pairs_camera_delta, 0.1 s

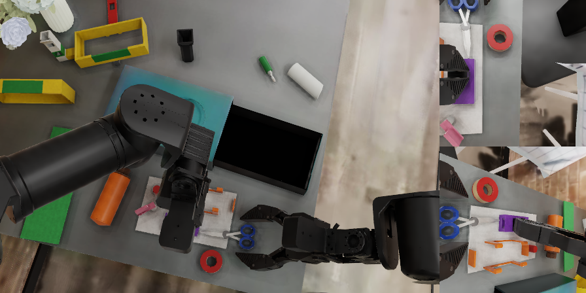R 49 179 860, -72 12 68, 14 -94 32, 64. L -66 148 852, -3 49 87, -98 -19 7, 8. Camera 901, 0 -31 -95

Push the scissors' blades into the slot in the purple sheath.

R: position x=+10 y=-3 z=+1 rotation rx=+0.5 ry=+0.7 rz=-2.3 grip=+1 | L: position x=+0 y=+0 z=+0 rotation rx=+0.0 ry=-0.1 rz=+0.0 grip=-8
